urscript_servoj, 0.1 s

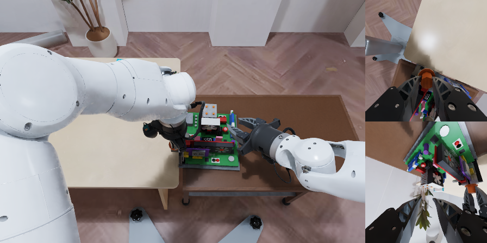R joints 22 -36 -55 -121 -90 7 21, 461 -77 184, 67 52 -52, -65 76 -8, 32. L joints -32 -74 59 -94 78 -42 20, 423 106 126, 1 -1 -100, 90 43 0, 26. Camera 85 64 814, 51 3 -86, 5 -100 0
servoj([0.3859, -0.6209, -0.9594, -2.1180, -1.5712, 0.1138, 0.3631]) # right
rq_move(159) # right
servoj([-0.5572, -1.3003, 1.0296, -1.6365, 1.3536, -0.7413, 0.3434]) # left
rq_move(178) # left

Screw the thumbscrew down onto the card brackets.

rq_move(158) # right
servoj([-0.5575, -1.2994, 1.0296, -1.6370, 1.3547, -0.7413, 0.3434]) # left
rq_move(136) # left
